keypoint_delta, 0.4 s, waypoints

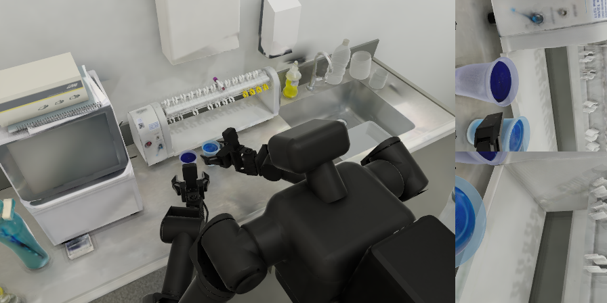R -73 1039 976, -74 33 58, 61 0 79, 81. L -136 1011 825, -17 33 93, 98 1 18, 87. Camera 1100, 0 73 68, 100 0 0

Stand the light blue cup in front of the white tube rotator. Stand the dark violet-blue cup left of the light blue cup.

R500503500496501492502501503 L501501495505500501496500499
